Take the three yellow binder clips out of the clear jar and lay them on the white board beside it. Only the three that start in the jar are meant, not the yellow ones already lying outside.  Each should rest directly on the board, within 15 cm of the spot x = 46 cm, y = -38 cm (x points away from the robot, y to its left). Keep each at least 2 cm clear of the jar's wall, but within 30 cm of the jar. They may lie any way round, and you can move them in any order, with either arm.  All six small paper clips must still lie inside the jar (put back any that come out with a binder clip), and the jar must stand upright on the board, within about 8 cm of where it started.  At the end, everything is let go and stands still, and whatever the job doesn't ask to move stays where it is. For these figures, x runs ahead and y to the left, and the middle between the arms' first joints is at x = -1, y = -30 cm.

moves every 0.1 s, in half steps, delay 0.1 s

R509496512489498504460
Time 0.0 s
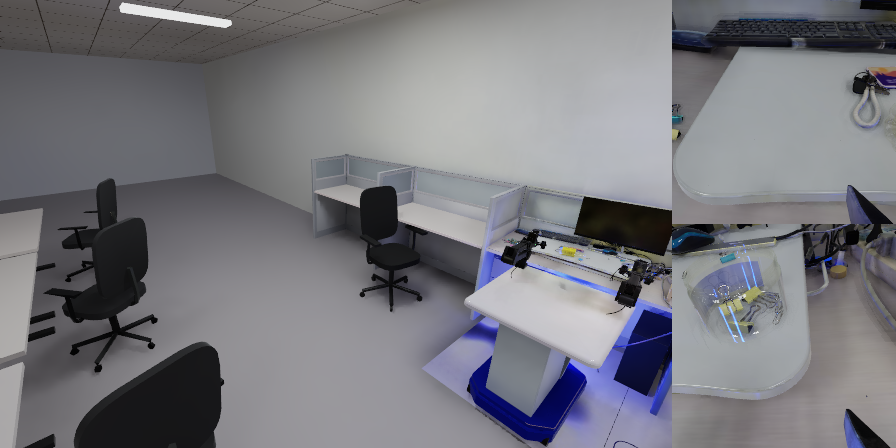C521 R987761700567531568567515427088 L896758819571524567570491429088

R517492524478494508460
R526472531475492506460
R530466536475492506466
R530474536473490509479
R528478535470488509493
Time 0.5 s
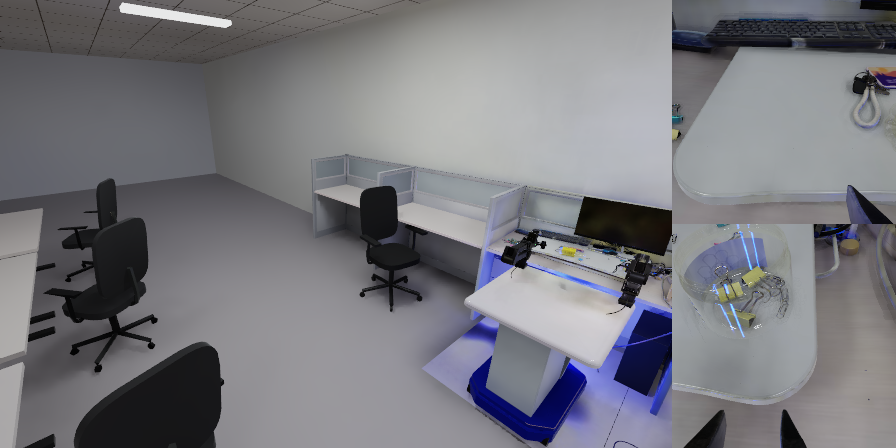C521 R992760706559551563570507429024 L896758819571524567570491429088

R525484533467486512500
R522486533469486514500
R521488532470486515500
R521488532469484516500
R519488530469482516500
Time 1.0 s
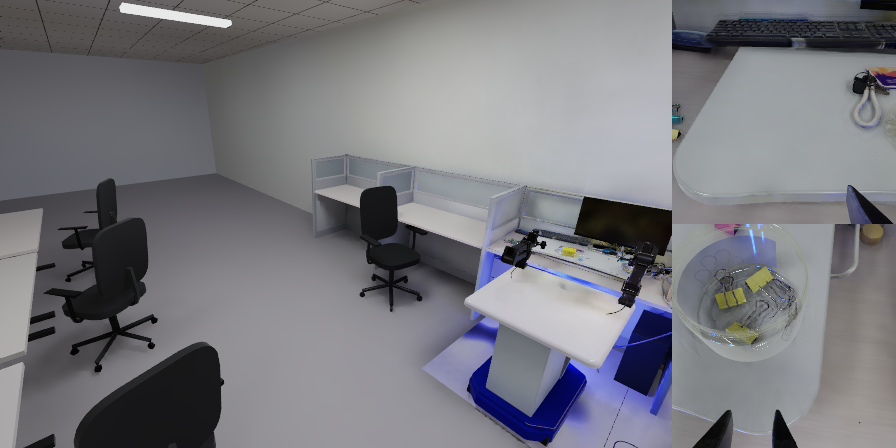C521 R999756715545572552576499435021 L896758819571524567570491429088

R516488531471482518500
R515488530470482519500
R515488527472482519500
R504494514482486514500
R501496511486488512500
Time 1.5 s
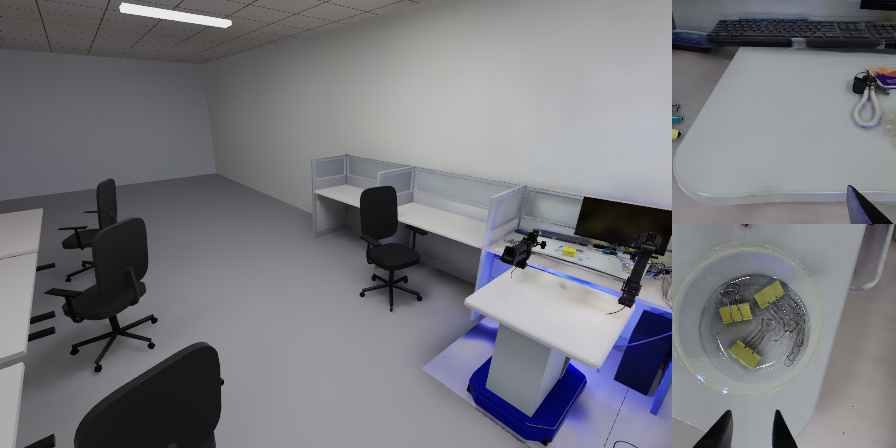C521 R999753723529588539584496446021 L896758819571524567570491429088

R506492512486488512500
R507492513486490512500
R501494508489492511500
R498496503492494507500
R498494506492492507500
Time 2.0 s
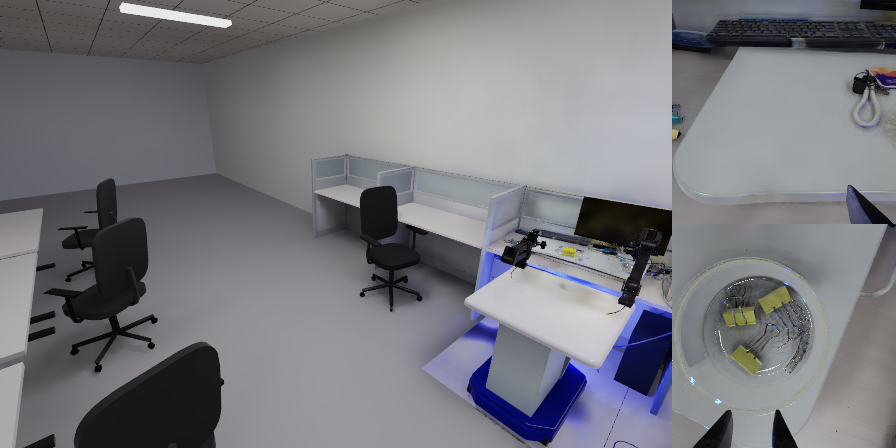C521 R999752727519593531588498452021 L896758819571524566570491429088

R501492508492492507500
R501494508493492509500
R498494506493492509500
R496496502495496506500
R494496498
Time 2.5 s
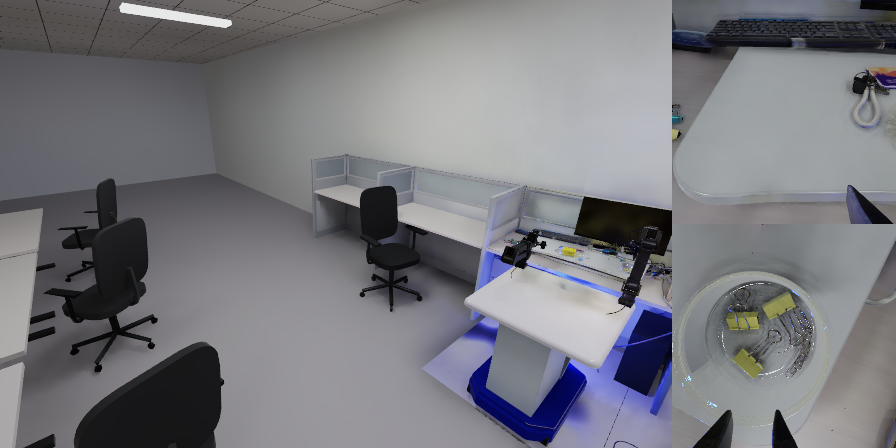C521 R999751729513595527590500456021 L896758819571524566570491429088

R494496498
R496496499
R496496499
R496496499
R496496499
R494496498
R496498499
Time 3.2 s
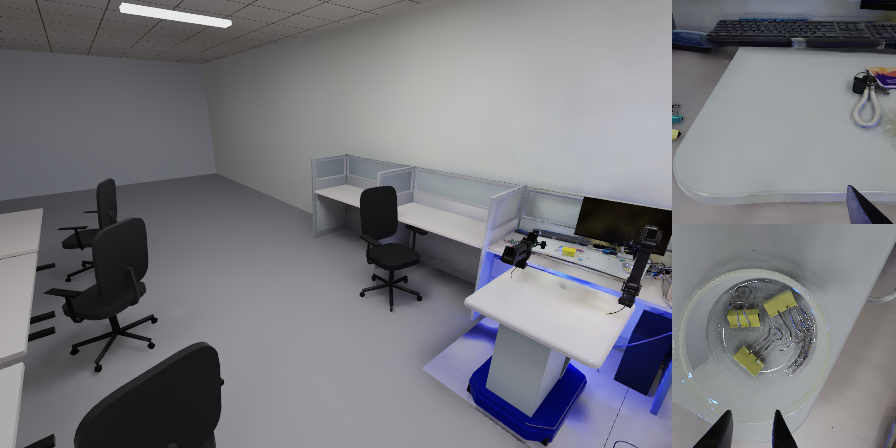C521 R999751729513596526590500456021 L896758819571524566570491429088

R497498500
R497498500
R497498500
R497498500
R497498500
R497498500
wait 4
R504518521506496505500
R507540543514492511500
R509542543514492511500
R509544537511494509500
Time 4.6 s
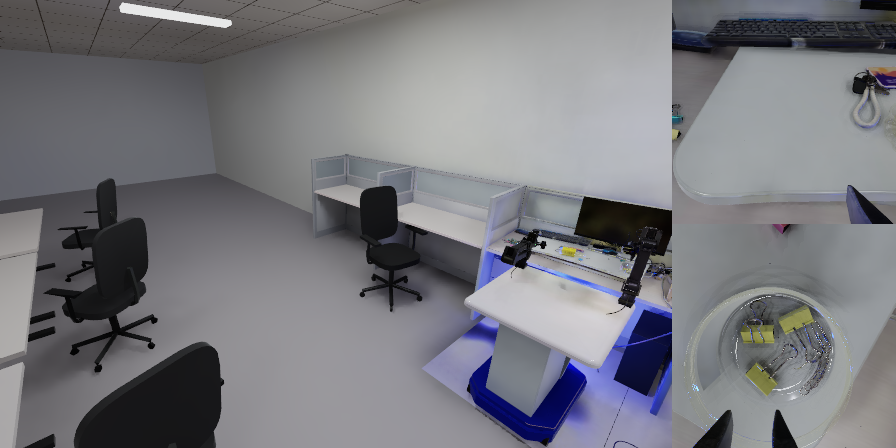C521 R999755733507595531591507460021 L896758819571524566570491429088

R508542535508494506500
R509544530506496505500
R507536523506498505500
R504520514
R504520511
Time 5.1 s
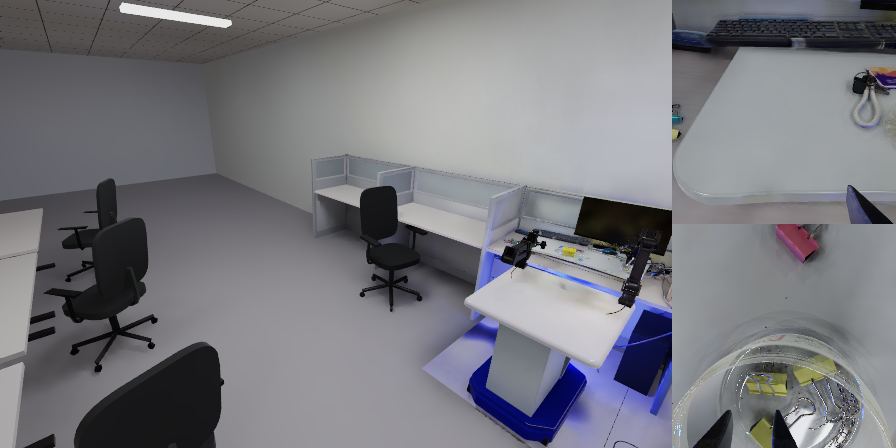C521 R999763740501593536592513463021 L896758819571524566570491429088

R503522510
R504524508
R501520508
R501518508
R501520508
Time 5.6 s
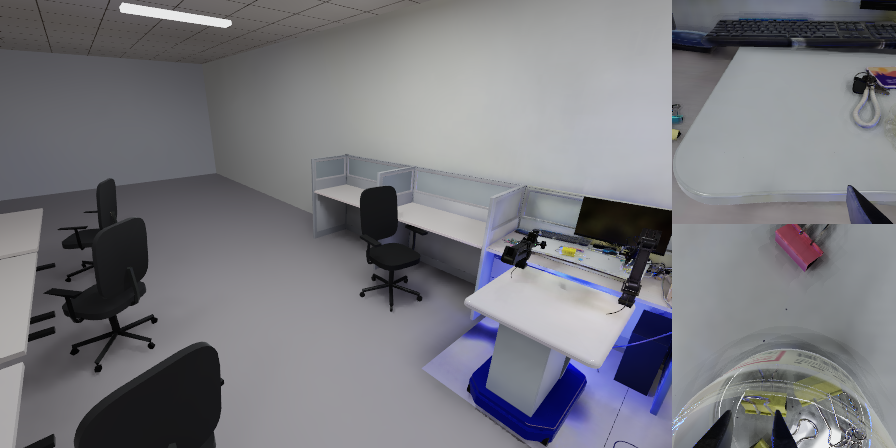C521 R999767742501593537592514463021 L896758819571524566570491429088

R502522507
R502516504
R502510501
R502506501
R502506501
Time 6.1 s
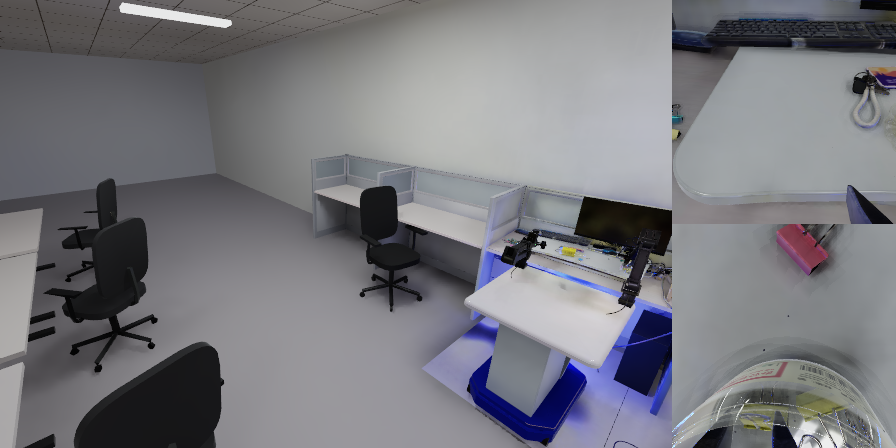C521 R999769743500593537592514463021 L896758819571524566570491429088

R502506501
R502506501
R502506501
R502506501
R501504498
hold
R500502500500498500479
R501502498500500500479
R501502498500500500488
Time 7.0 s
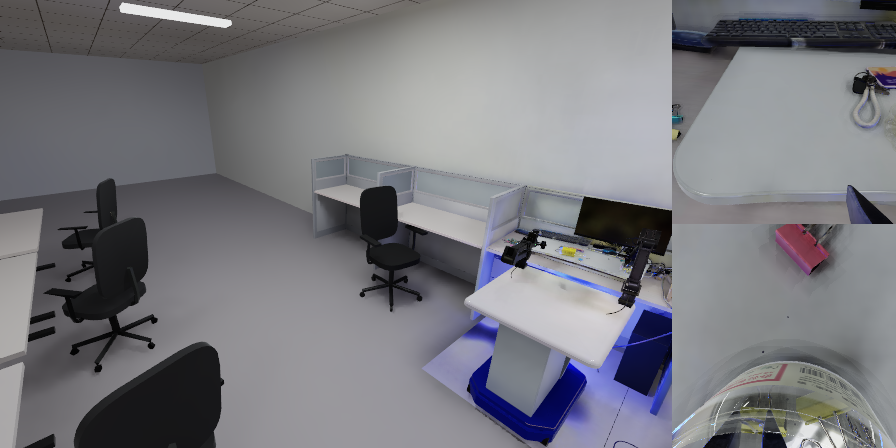C521 R999770743500593537592514463013 L896758819571524566570491429088

R500500500500500500488
R501500498500500500488
R501484493
R501468486
R500440477
R500420472
R497418478
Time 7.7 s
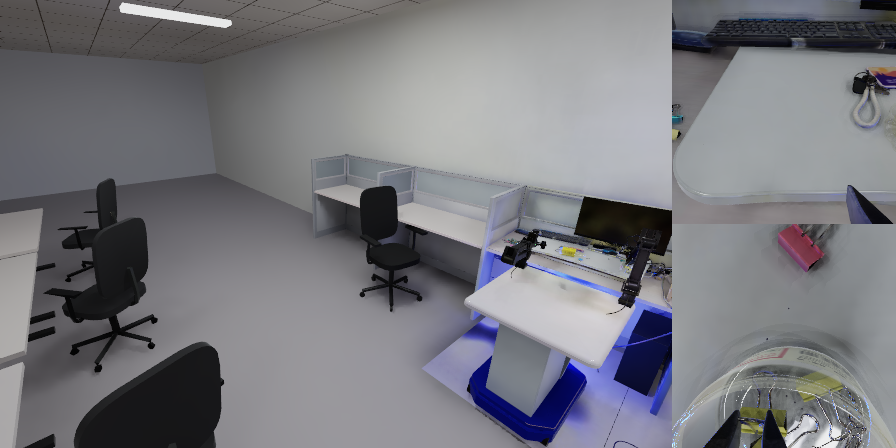C521 R999763741501593537592514463013 L896758819571524566570491429088

R494424485
R495456491
R493482492
R495496493
R498496496
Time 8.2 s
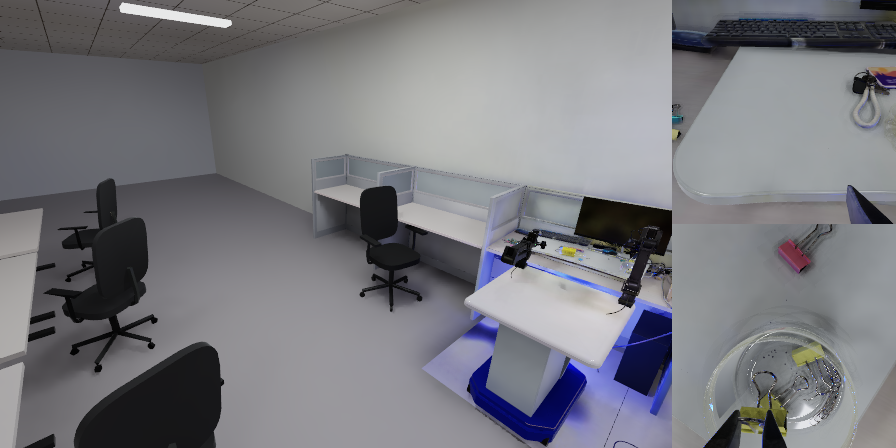C521 R999752738501593537592514463013 L896758819571524566570491429088

R500496497
R498496499
R498496499
R500496497
R500496497
R500496497
R498496499
R498496499
R498496499
R498496499
R498496499
R498496499
R500496497
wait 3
R489496520500512500490
R479496539500524500490
R473496557498534499490
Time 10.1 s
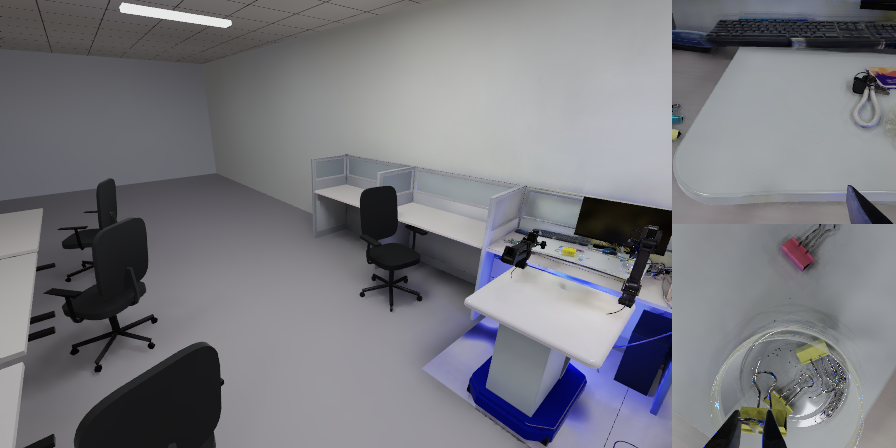C521 R999751740501593536590515460013 L896758819571524566570491429088

R474496561498540499490
R475508564501544498490
R475522564501546498490
R488518541501532498490
R495536529498520499490
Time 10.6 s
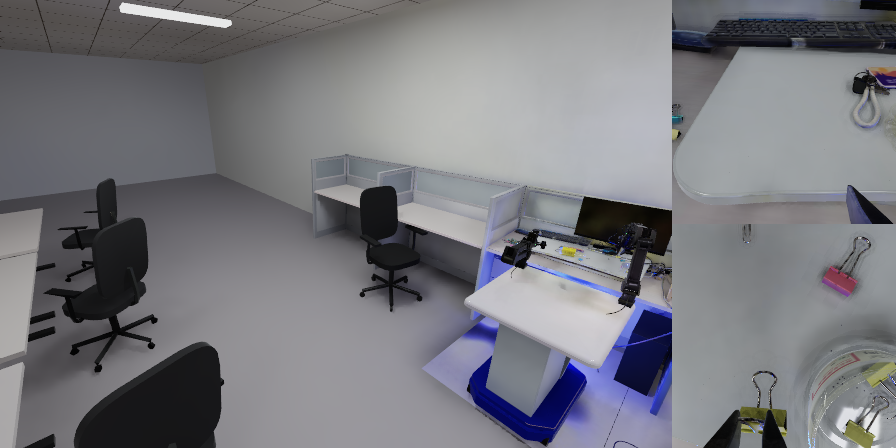C521 R999752754511593534577514438013 L896758819571524566570491429088

R497550526500516497490
R496558525500514497490
R497548523501508498490
R506540518502506497490
R509538512
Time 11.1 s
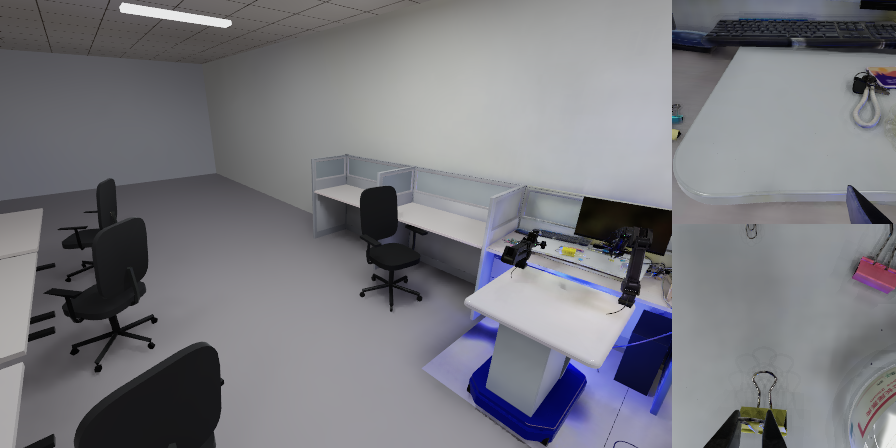C521 R998762759513593534571514431013 L896758819571524566570491429088

R505532509
R505526509
R505518507
R505516507
R505518507
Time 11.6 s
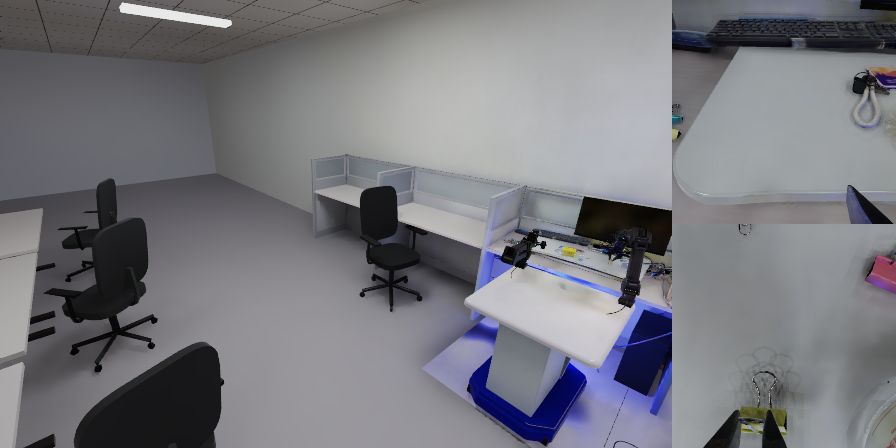C521 R999767761514593534571515431013 L896758819571524566570491429088

R505522507
R506522505
R508518506
R506512505498502499514
R506508502498502499509
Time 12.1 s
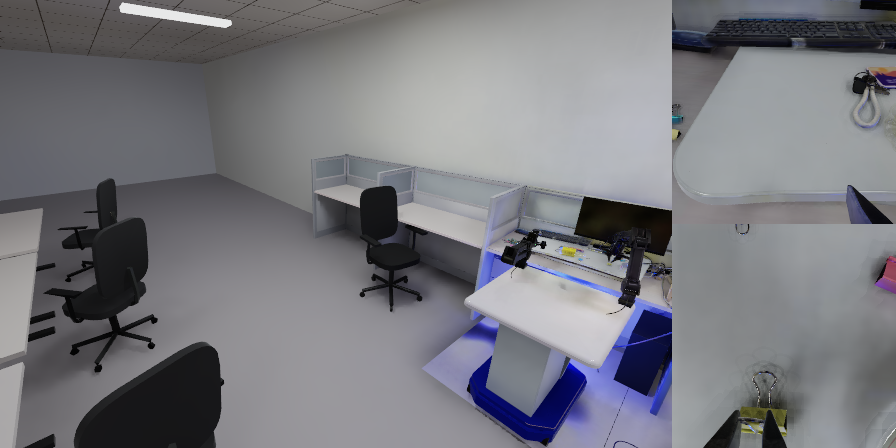C521 R999770762514593534571515431014 L896758819571524566570491429088

R504504501500502497505
R504504501
R504504501
R504504501
R504504501
R504504501
R504504501
R504504501
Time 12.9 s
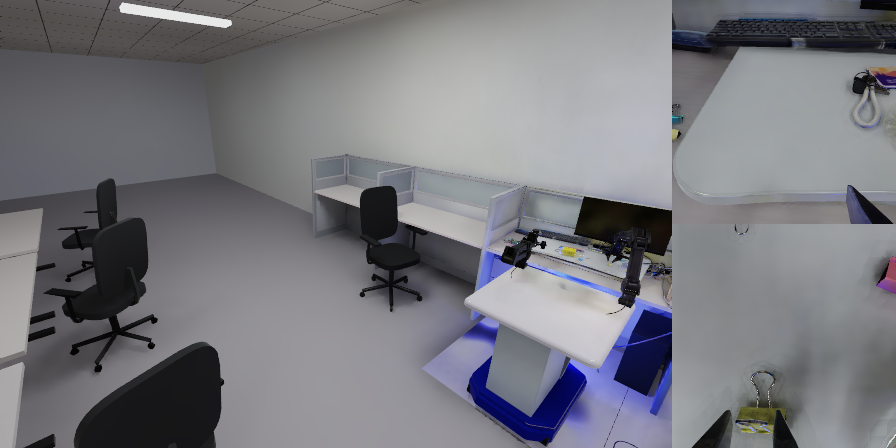C521 R999771762514593534571514431021 L896758819571524566570491429088

R503504500
hold
hold
hold
R496474489
R492448478497502500500
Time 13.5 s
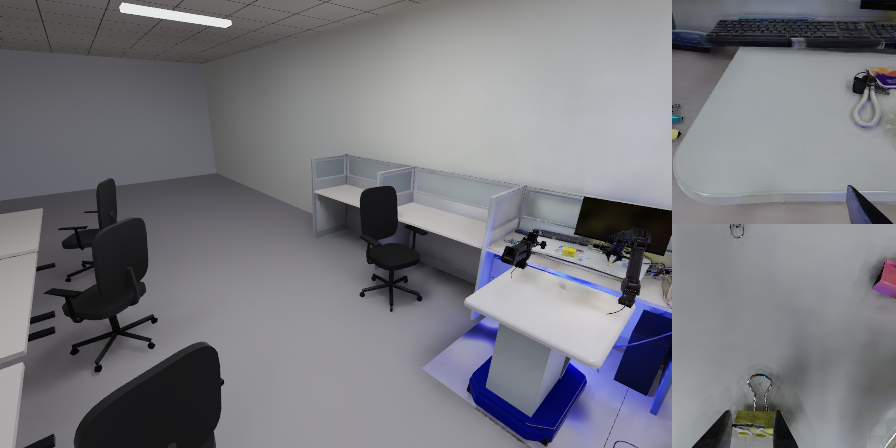C521 R999771762515593533570514430021 L896758819571524566570491429088

R498424455493512502500
R506416438489524504500
R511442422483532505500
R512468417482534504500
R507486439486524504500
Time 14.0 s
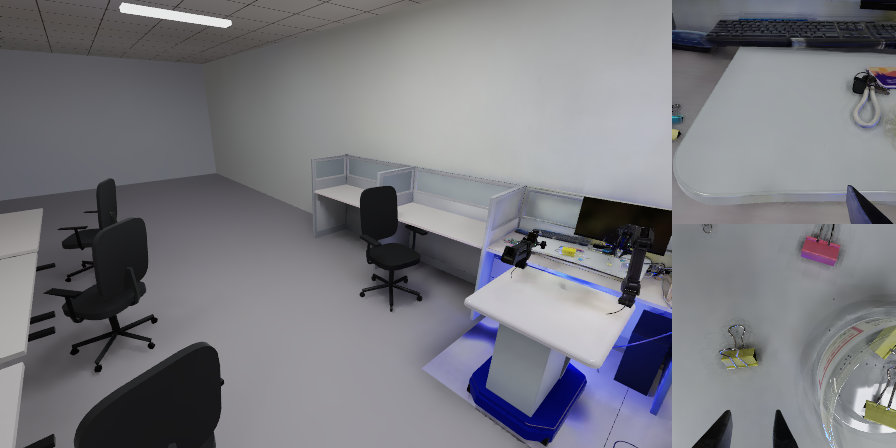C521 R999756751518595525560510420021 L896758819571524566570491429088

R508492448490522503500
R507496452492520501500
R507496452490520500500
R505498461492516501500
R504498472494512501500
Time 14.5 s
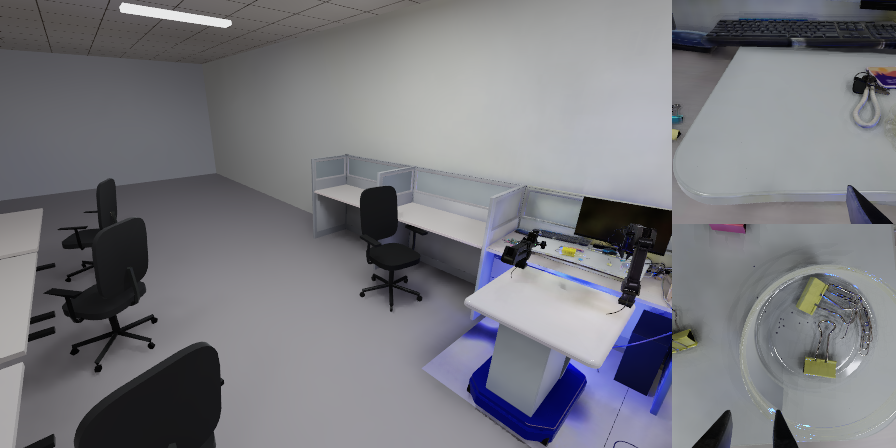C521 R999755740520597514546504411021 L896758819571524566570491429088

R503498477496510499500
R503498477496508499500
R503498477494508501500
R503496477494508501500
R504498475496508499500
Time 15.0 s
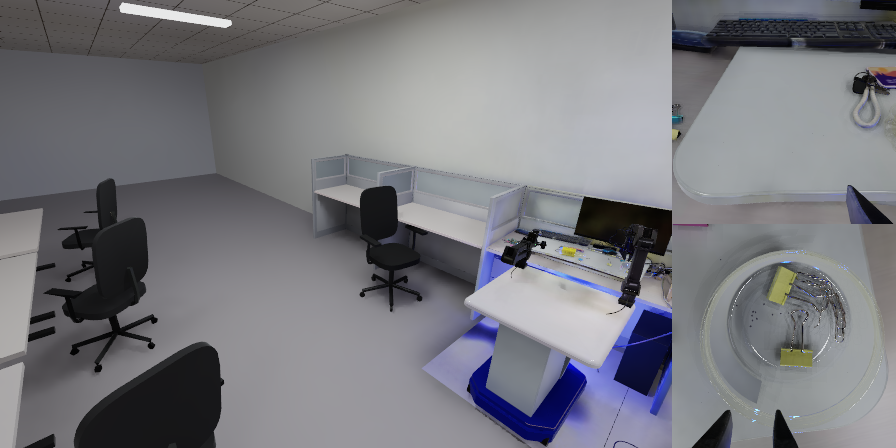C521 R999755736520597510540501408021 L896758819571524566570491429088

R504498475496508499500
R504496482496506499500
R501498488
R501496493
R499496494
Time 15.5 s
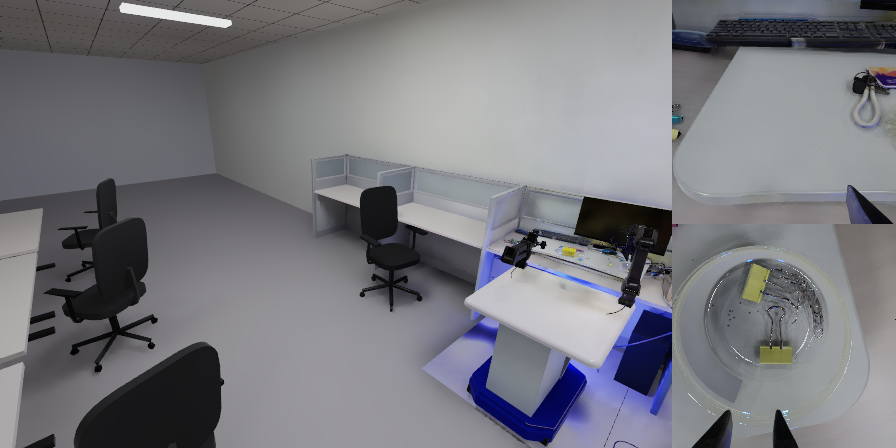C521 R999755733521597507536499407021 L896758819571524566570491429088

R499496494
R499498494
R499498494
R499498494
R499496494
R499496494
R501498496
R501496496
R501496496
R501498496
R501498496
R500496497
R500496497
R501496496
R501496496
R500498497
R501496496
R501496496
R501498496
R500496497
R501496496
R501496496
R511506499493502509500
R522514502487502520500
R524530501480500528500
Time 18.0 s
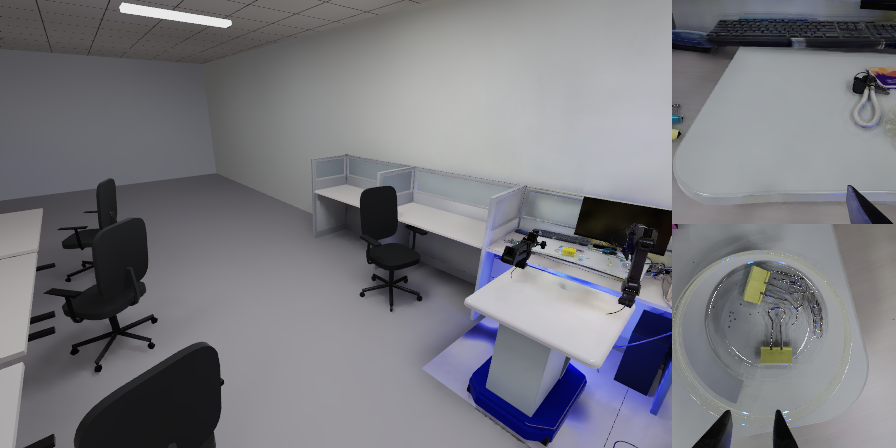C521 R999755734519598505535498406021 L896758819571524566570491429088

R524538499478500531500
R515542497482498526500
R505544494487498520500
R499534494492498514500
R501526496494500511500
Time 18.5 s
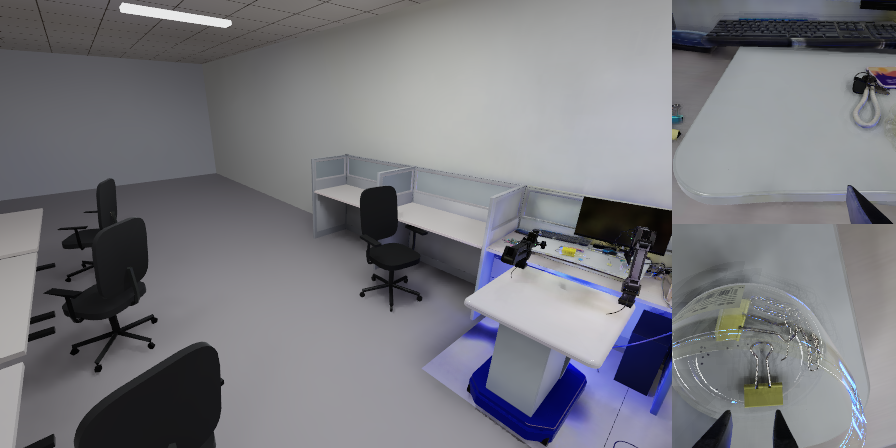C521 R999765734501600492534492406021 L896758819571524566570491429088

R501522496497500508500
R498518496
R497518495
R498518496
R497516498
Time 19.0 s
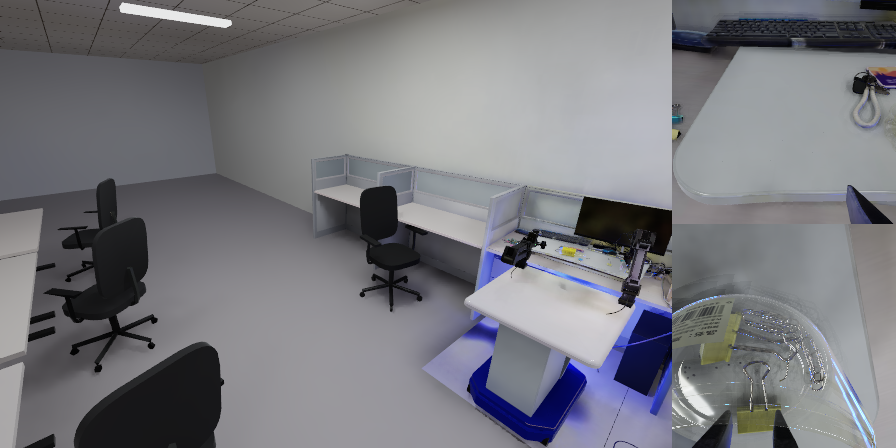C521 R999770734498599490534491406021 L896758819571524566570491429088

R498514499
R498512499
R498506499
hold
R498500496
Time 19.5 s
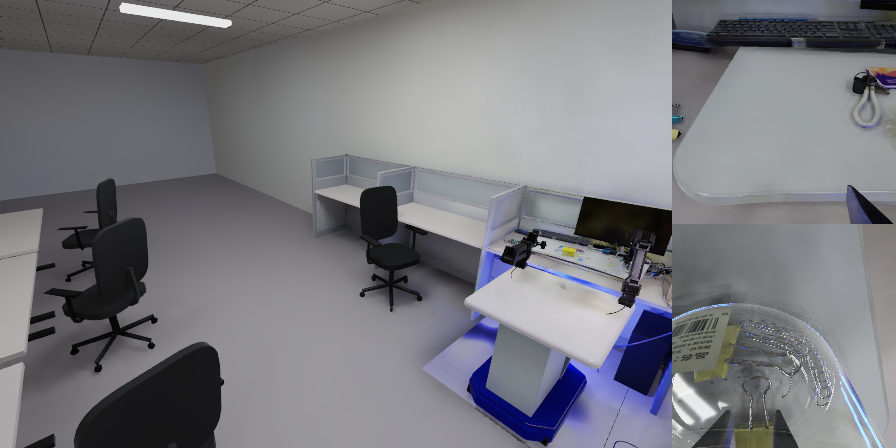C521 R999772734498599490534491406021 L896758819571524566570491429088

R498500496
hold
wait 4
R498502496
R499506494
R500506497
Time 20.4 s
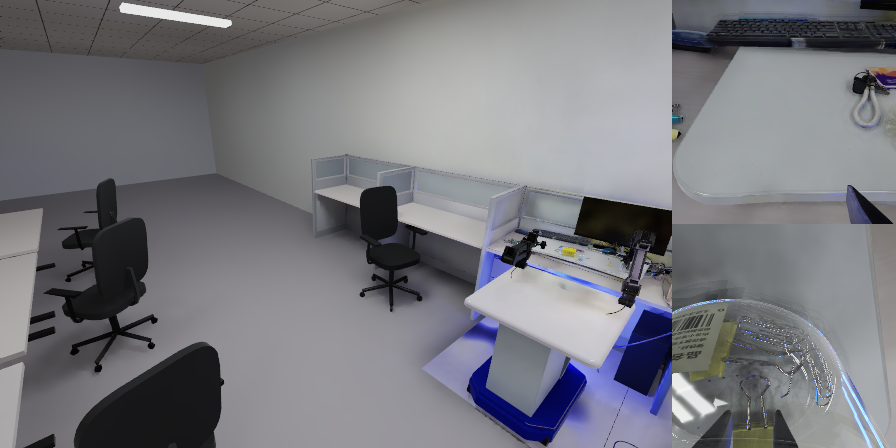C521 R999773733496599489535491407021 L896758819571524566570491429088

R502506501
R502510501
R502512501
R501512498500500500495
R501512498500500500495
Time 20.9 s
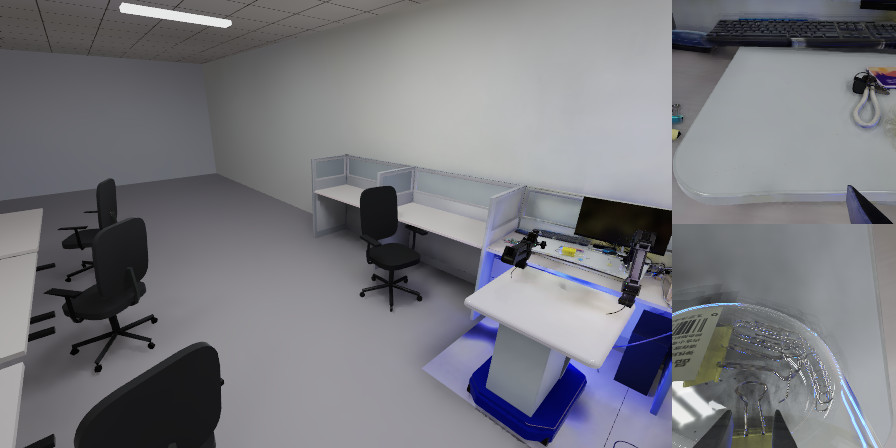C521 R999774733497600491535492407020 L896758819571524566570491429088

R501510498497500500493
R501508498497500500495
R501508498
R501506498
R501506498
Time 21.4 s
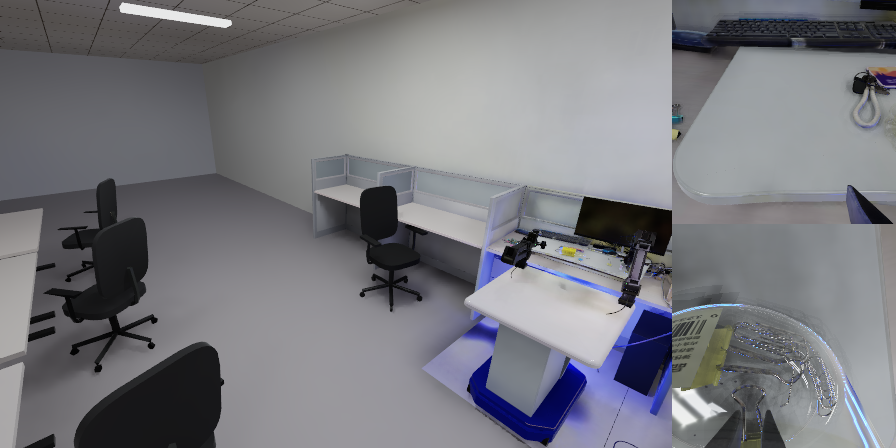C521 R999775733497600491535493407012 L896758819571524566570491429088

R502506497
R502506497498500499488
R501506498498500499488
R501506498498500499490
R502506497498500499490
R502506497498500499490
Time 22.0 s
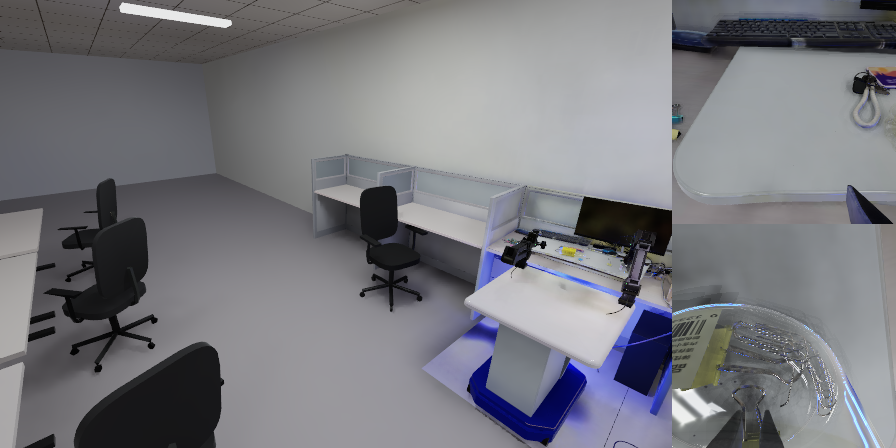C521 R999775733497600491535493407011 L896758819571524566570491429088

R503488500
R503470502
R502442504
R500426503
R498424499
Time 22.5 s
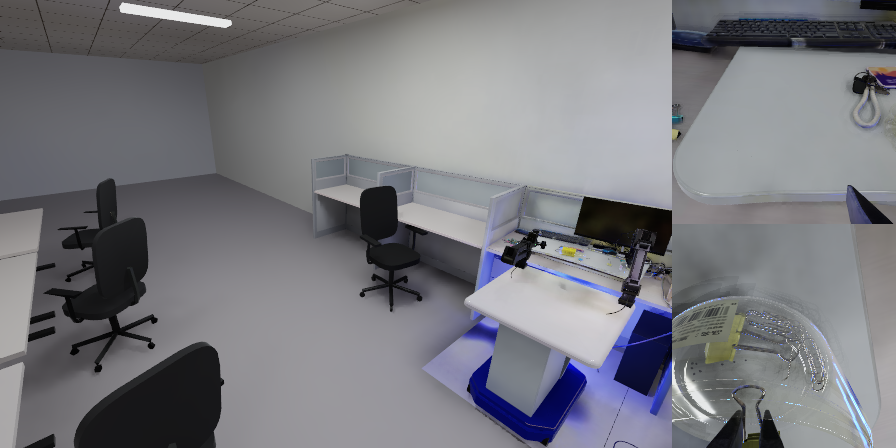C521 R999766734498600492535493407011 L896758819571524566570491429088

R497430495498500499490
R495462493
R497488495
hold
hold
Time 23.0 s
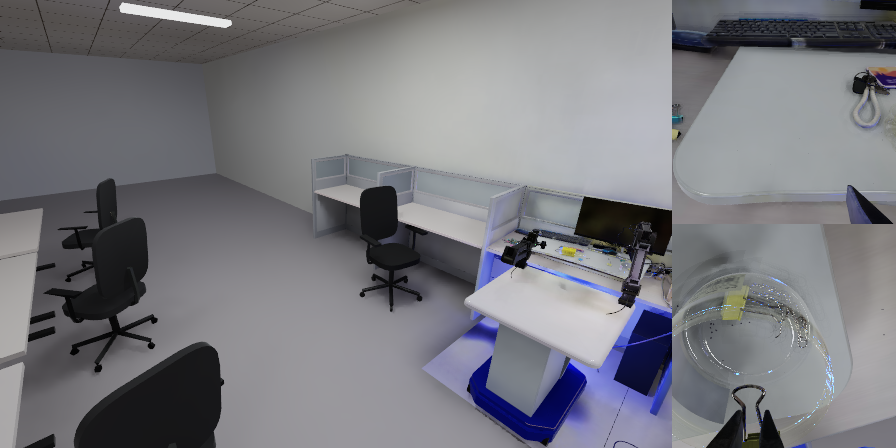C521 R999756734498600492535493407011 L896758819571524566570491429088

hold
R487498520500488497490
R473498540502478497490
R460500557502466497490
R457502561502462497490
R457504561502462497490
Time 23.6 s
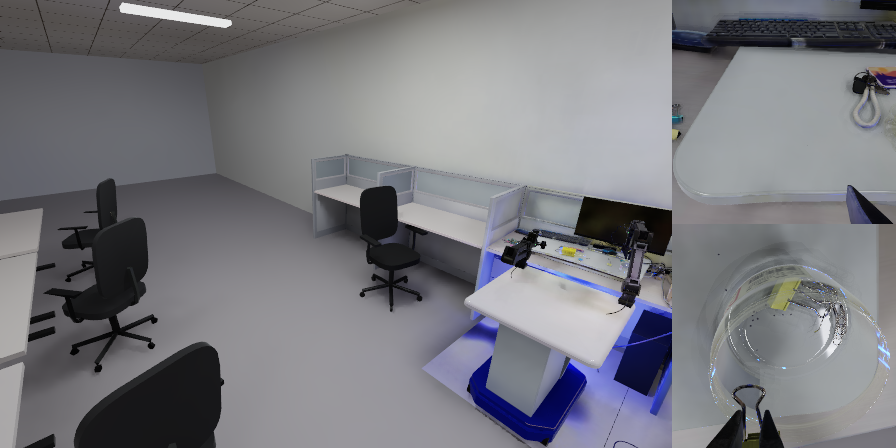C521 R999755742501600493549494413011 L896758819571524566570491429088

R457504561502464497490
R475506539501476498490
R474514536501480498490
R468522546501478498490
R472524549501480498490
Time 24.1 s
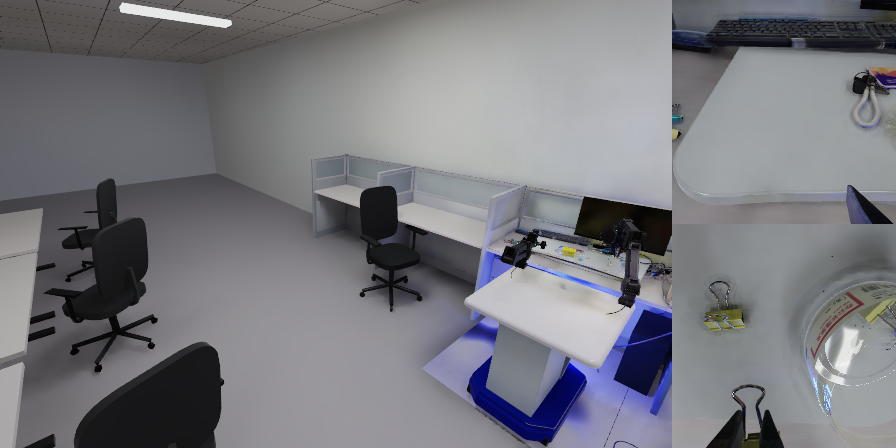C521 R997756753504600496567494426011 L896758819571524566570491429088

R468536546497484500490
R476544540496492502490
R480546532493496502490
R481542524495498503490
R486534514496502502490
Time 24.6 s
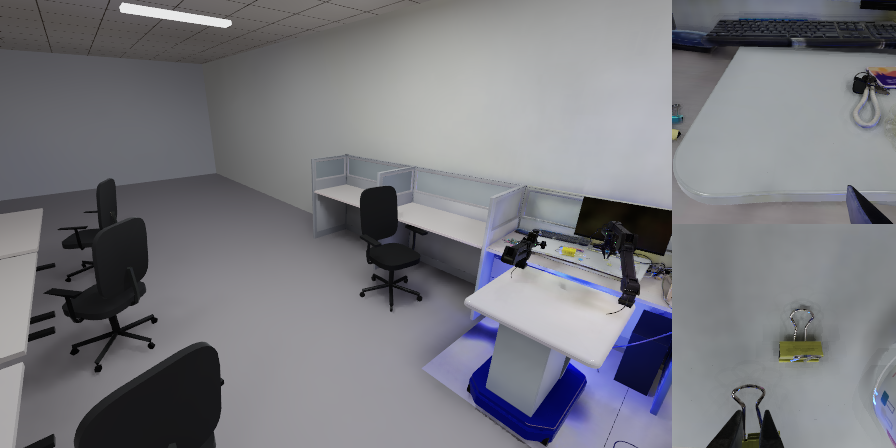C521 R990766763503600493575493434011 L896758819571524566570491429088

R493530512496502502490
R493528512
R491524508
R494514508
R498514506500502500490
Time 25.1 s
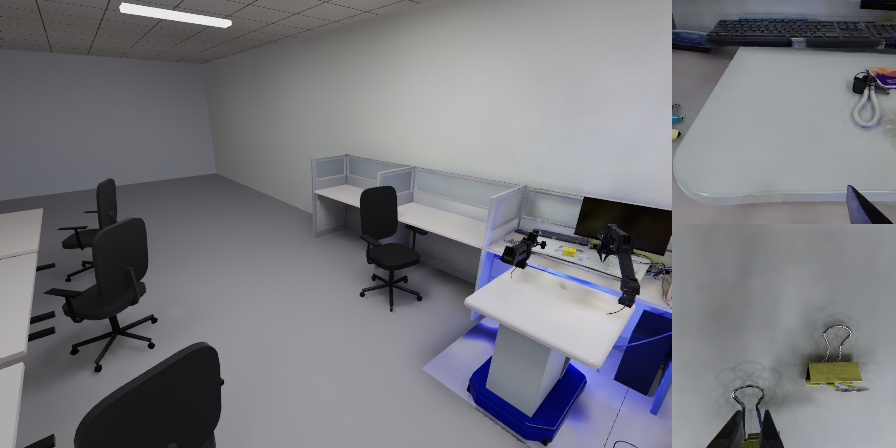C521 R988771765502600491575492434011 L896758819571524566570491429088

R500518503
R502520501
R502520501
R503514502500500500490
R502504504500500500514
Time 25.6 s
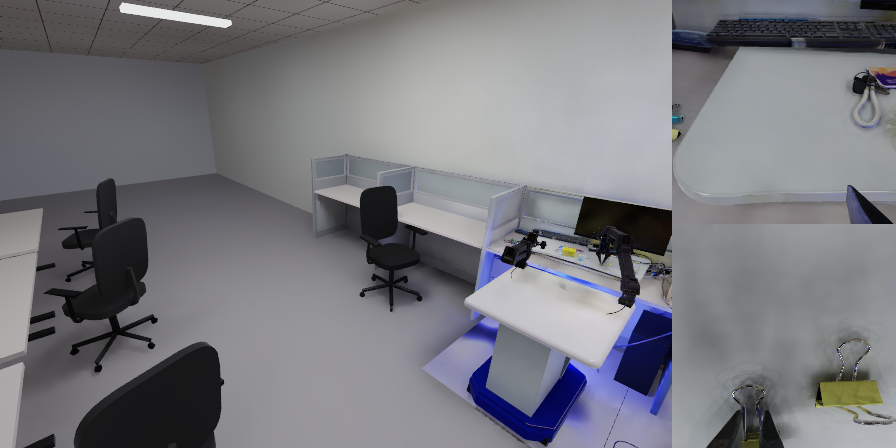C521 R987775765502599489575491434011 L896758819571524566570491429088

R502500504501500498511
R501504498500500500508
hold
hold
hold
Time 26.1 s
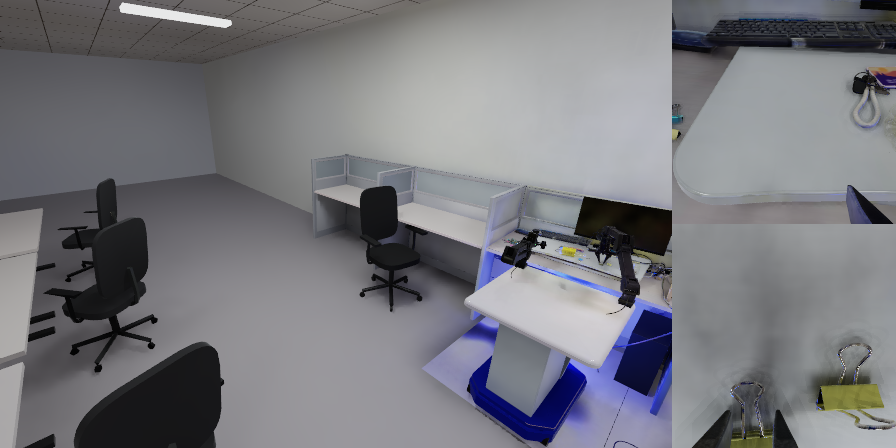C521 R988775765502599490575492434021 L896758819571524566570491429088

hold
hold
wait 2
R500472503504500498500
R500444503507500498500
R517424472508490499479
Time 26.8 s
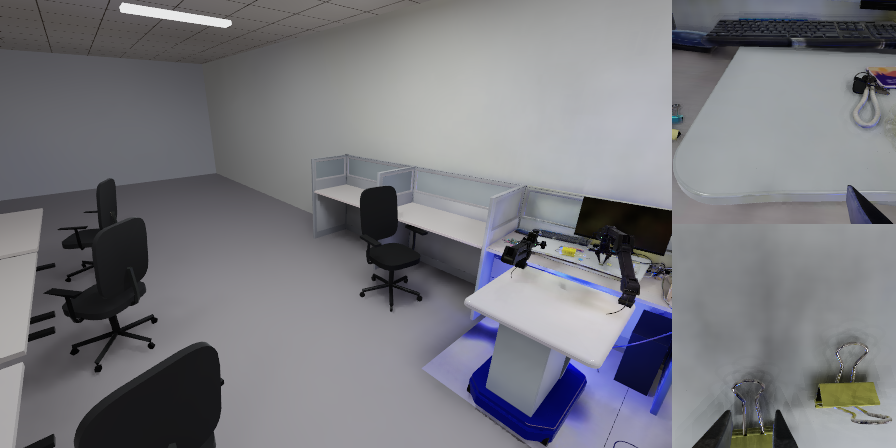C521 R988773766503600491575492434021 L896758819571524566570491429088

R530424440506480502479
R536436434512474501492
R537454443516474500500
R532464454517476498500
R529470457518474496500
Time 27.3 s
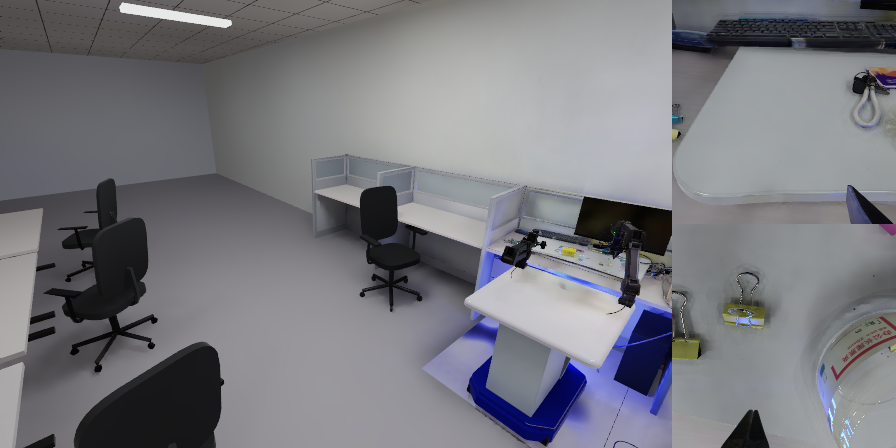C521 R995759752503600498583497444000 L896758819571524566570491429088

R534476450518472496500
R533480452517474495500
R534486453517474495500
R531492458517476495500
R524494466515478497500
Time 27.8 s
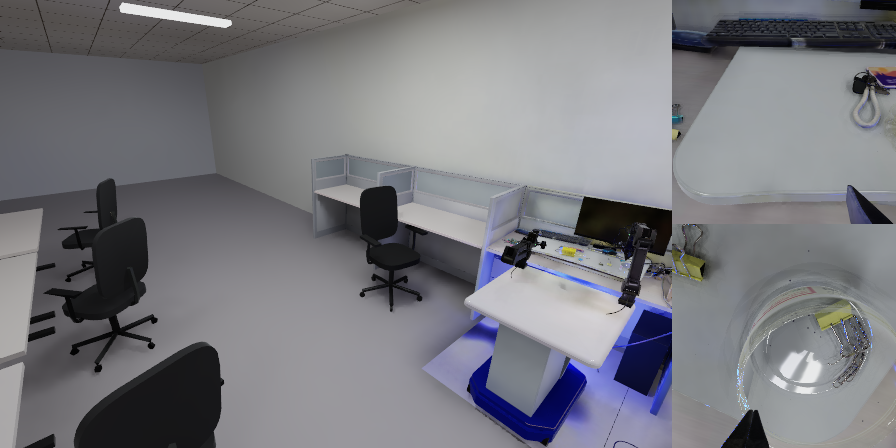C521 R999755738504599510591500459000 L896758819571524566570491429088

R520494475512482497500
R511494489510486497500
R509496492508488496500
R509496492507490498500
R509496492507492498500
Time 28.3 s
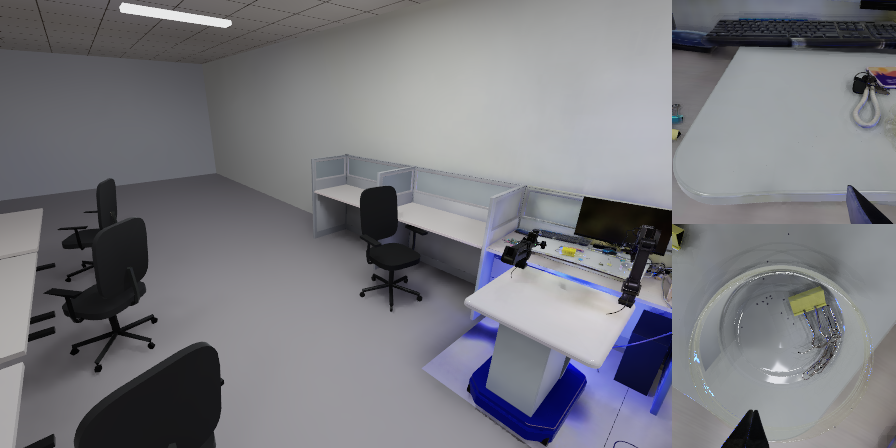C521 R999755731504599516595501469000 L896758819571524566570491429088

R509496492507492498500
R508496493507492498500
R507494495507492498500
R507494495507494498500
R504496498506494499500
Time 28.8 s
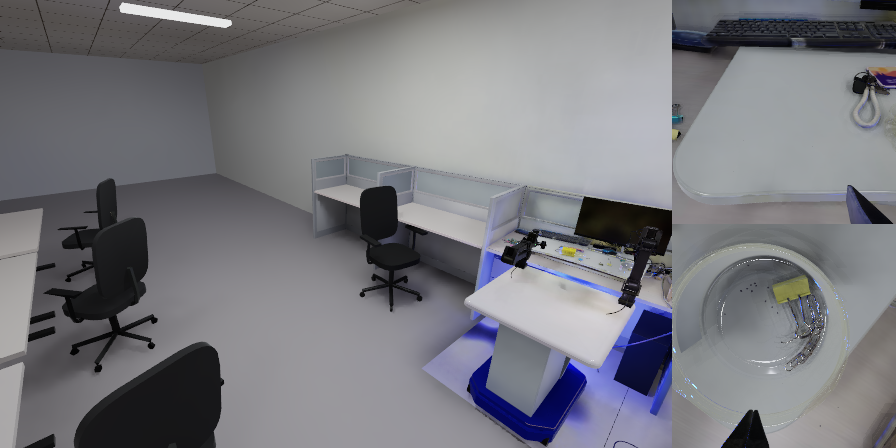C521 R999755727505598519596500473000 L896758819571524566570491429088

R502496504506496499500
R501496506
R499494507
R499494507
R499496507
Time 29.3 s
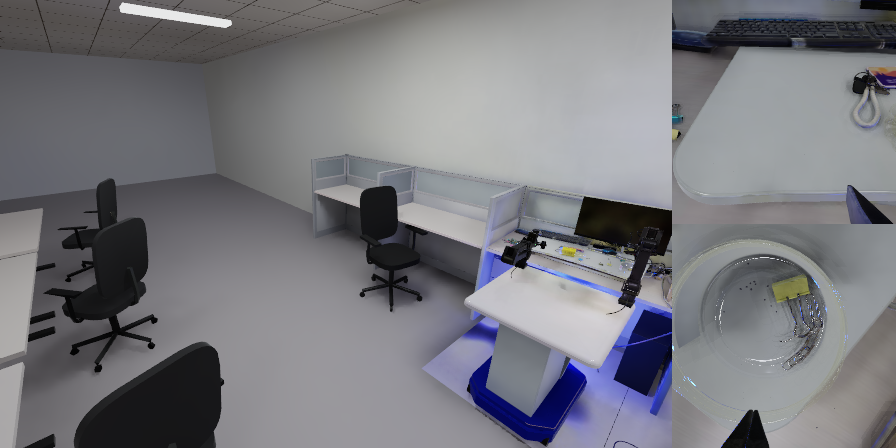C521 R999755727505598520597500475000 L896758819571524566570491429088

R499496507
R499494507
R501494506
R501496506
R499494507
R499494507
R499494507
R499494507
R499494507
R499496504
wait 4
R510510516490498500500
R520520529480498497500
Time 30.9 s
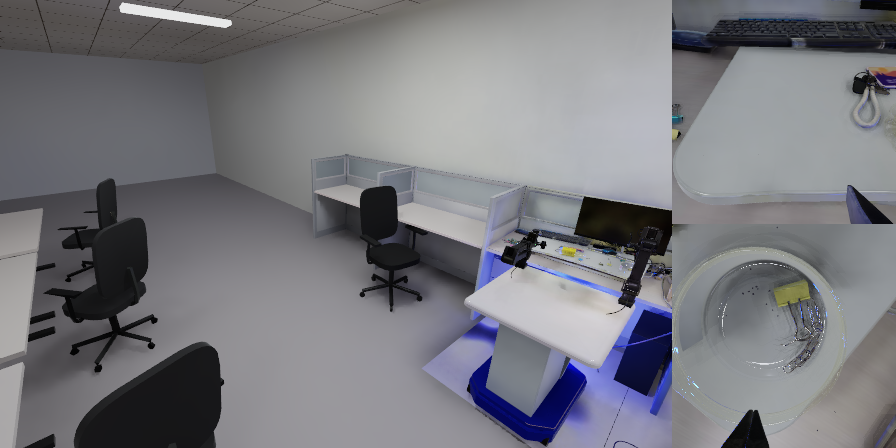C521 R999754728505598521597500475000 L896758819571524566570491429088

R524544534470500496500
R520552529470502496500
R514538514478502498500
R509532502487502497500
R507532501491502498500
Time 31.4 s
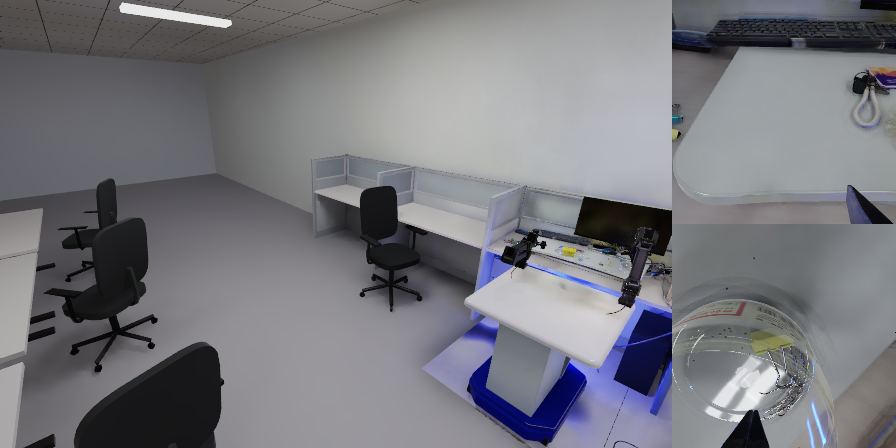C521 R999763736507600506597494478000 L896758819571524566570491429088

R506538502493502499500
R504534501
R504526501
R503522500
R502522497
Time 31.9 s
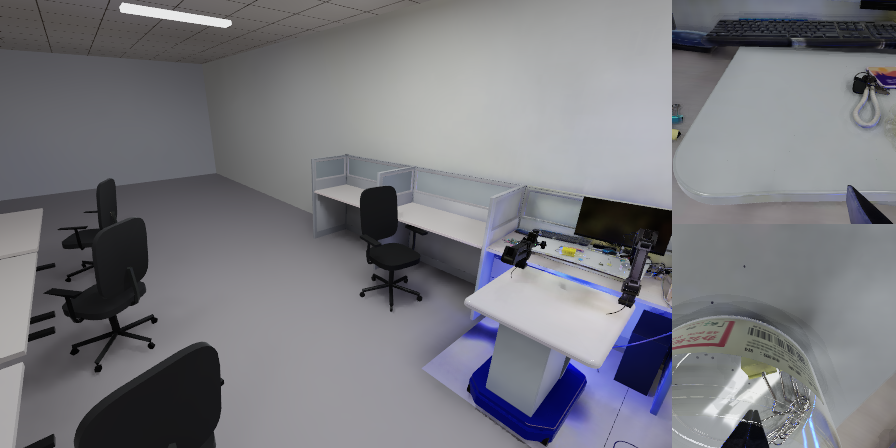C521 R999769736507600503597494478000 L896758819571524566570491429088

R502522497
R504522498
R504522498
R502516497
R501510496
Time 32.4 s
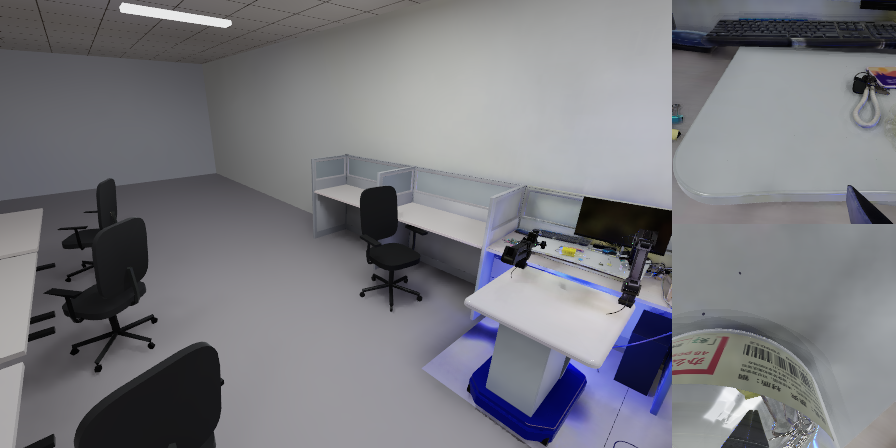C521 R999772737507600504597494478000 L896758819571524566570491429088

R501506496
R501506496
R501506496
R501506496
R501506496
R501506496
R501504496
R500502497
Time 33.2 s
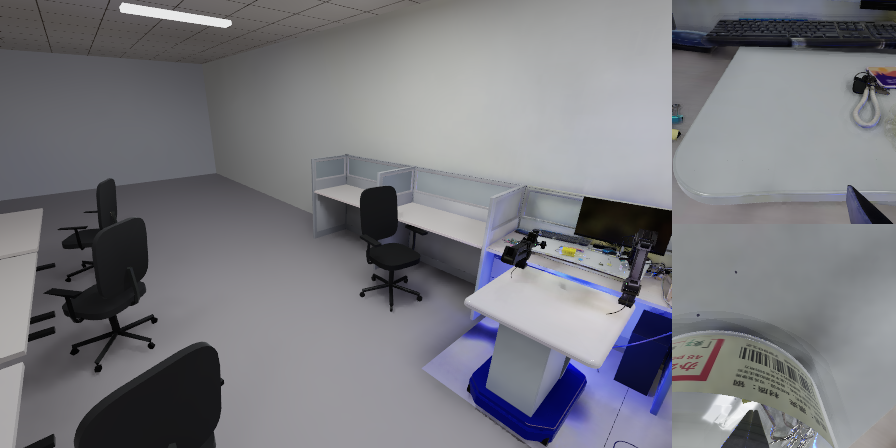C521 R999773736508600503597493478000 L896758819571524566570491429088

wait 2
R499502504509508502500
R499504512519516502500
R498498519523526503500
R498492522521534506500
R498492519513538506500
